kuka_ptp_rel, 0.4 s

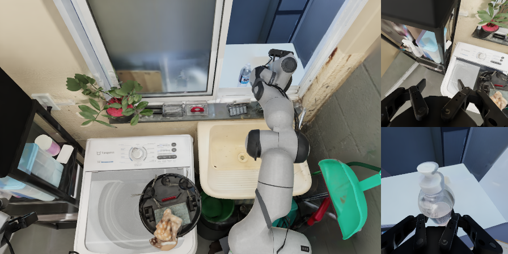R joints -29 64 -10 -54 20 155 -14, 777 -857 355, 54 -32 -78, -53 -85 -2, 58. L joints 5 -63 6 -161 1 125 8, 348 390 591, 46 0 -89, 0 -100 0, 88. Camera 51 -84 1406, 45 -17 -88, -35 -93 0

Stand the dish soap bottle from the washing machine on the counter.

R: PTP_REL {A1 -0.37, A2 2.25, A3 0.63, A4 1.20, A5 0.12, A6 1.19, A7 -0.25}
R: GRIP(18.4)
